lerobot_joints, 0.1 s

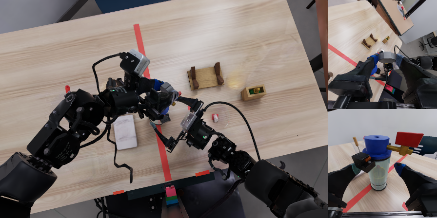R joints 8 19 -47 49 13 9 46, 290 -11 98, 72 69 -5, 69 -72 2, 83. L joints -47 -39 63 92 -88 -12 38, 302 -33 239, 17 -86 -49, -72 -45 53, 42. Camera 148 15 779, 21 -5 -98, -21 -98 1
{"right_j1.pos": 7.6, "right_j2.pos": 19.0, "right_j3.pos": -46.7, "right_j4.pos": 48.8, "right_j5.pos": 13.0, "right_j6.pos": 8.7, "right_j7.pos": 45.8, "right_grip.pos": 88, "left_j1.pos": -46.6, "left_j2.pos": -39.2, "left_j3.pos": 63.4, "left_j4.pos": 92.4, "left_j5.pos": -88.3, "left_j6.pos": -12.4, "left_j7.pos": 38.0, "left_grip.pos": 45}

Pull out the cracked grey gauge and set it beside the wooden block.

{"right_j1.pos": -1.4, "right_j2.pos": 27.4, "right_j3.pos": -45.8, "right_j4.pos": 57.6, "right_j5.pos": 10.5, "right_j6.pos": 0.8, "right_j7.pos": 51.6, "right_grip.pos": 77, "left_j1.pos": -36.5, "left_j2.pos": -30.8, "left_j3.pos": 46.2, "left_j4.pos": 92.4, "left_j5.pos": -89.4, "left_j6.pos": -1.5, "left_j7.pos": 50.9, "left_grip.pos": 1}
